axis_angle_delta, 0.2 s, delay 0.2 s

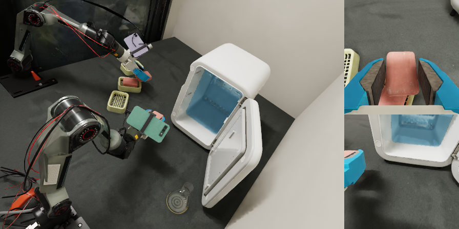R 445 -149 98, 78 50 -37, 54 -84 1, 52. L 529 146 99, 73 2 -68, 3 -100 0, 55. Camera 14 -653 786, 52 50 -69, 83 -50 27

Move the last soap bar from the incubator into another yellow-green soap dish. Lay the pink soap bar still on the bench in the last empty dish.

right position: -2.0 5.1 1.2; rotation: 0.33 -0.30 0.89 5.4; gripper: 4.1
left position: 0.7 3.7 0.9; rotation: -0.70 -0.61 0.37 1.7; gripper: 4.1
